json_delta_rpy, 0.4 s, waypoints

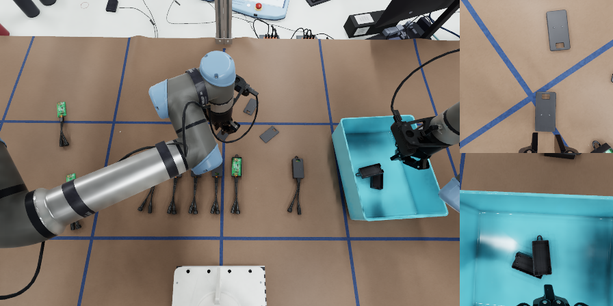R 424 -524 118, -5 1 -100, 99 12 -5, 0. L 547 -1 61, 0 0 -100, -58 -81 0, 26. Camera 193 -21 796, 34 -1 -94, -1 -100 1

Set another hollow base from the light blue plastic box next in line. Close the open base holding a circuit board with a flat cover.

{"right": {"position": {"x": -2.2, "y": -24.6, "z": -7.1}, "rotation": {"roll": -1.4, "pitch": -0.9, "yaw": 5.1}, "grip": 0.00}, "left": {"rotation": {"roll": 0.0, "pitch": 0.1, "yaw": 0.0}, "grip": 0.30}}
